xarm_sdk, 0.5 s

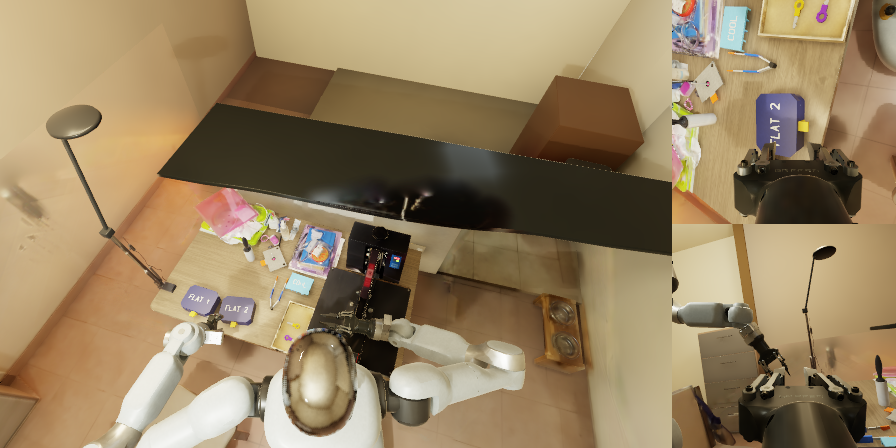R 283 7 275, 17 98 11, 98 -15 -16, 26. L 309 407 170, 46 -6 -89, -88 9 -47, 44. Camera -101 -20 1455, 56 -2 -83, -2 -100 1
right.set_servo_cartesian([282.5, 6.9, 275.1, -54.1, -78.9, -45.1])
right.set_gripper_position(218)
left.set_servo_cartesian([309.2, 406.9, 170.1, -152.3, -0.4, -96.2])
left.set_gripper_position(370)

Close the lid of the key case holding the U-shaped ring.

right.set_servo_cartesian([282.8, 6.9, 275.1, -54.2, -78.9, -44.9])
right.set_gripper_position(220)
left.set_servo_cartesian([310.0, 405.2, 179.3, -151.7, -0.3, -96.4])
left.set_gripper_position(378)
